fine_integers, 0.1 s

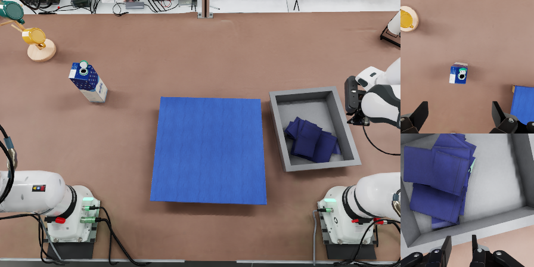R 304 -538 167, 1 0 -100, 99 -15 1, 32. L 527 487 515, 2 -1 -100, 7 -100 1, 89. Camera -101 11 1037, 37 2 -93, 1 -100 -2
30398,-53797,16691,23863,20418,105,3221,52746,48680,51499,31309,1166,370,8880

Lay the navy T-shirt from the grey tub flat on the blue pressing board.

30664,-51284,14389,25447,19618,2102,3187,52746,48681,51500,31309,1165,371,8880
